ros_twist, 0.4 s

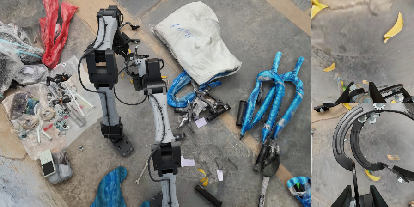R 229 358 118, -12 66 -74, 95 -13 -27, 20. L 253 513 89, 4 -19 -98, 100 8 2, 16. Camera 67 -7 1068, 16 22 -96, 81 -59 0

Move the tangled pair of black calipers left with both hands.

right_twist: {linear: {x: 0.010, y: 0.038, z: -0.041}, angular: {x: -0.01, y: 0.01, z: -0.06}}
right_gripper: {position: 0.000}
left_twist: {linear: {x: 0.019, y: 0.036, z: -0.042}, angular: {x: 0.00, y: 0.00, z: -0.06}}
left_gripper: {position: 0.000}
